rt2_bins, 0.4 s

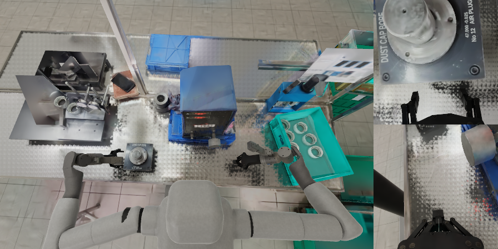R 272 -219 113, -4 85 -53, 95 -13 -28, 0. L 286 422 52, 21 -44 -87, -97 1 -23, 72. Camera 77 26 1145, 37 2 -93, 3 -100 -1

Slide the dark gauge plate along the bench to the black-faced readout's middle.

0 128 128 128 128 128 128 255 142 115 128 115 132 124 2
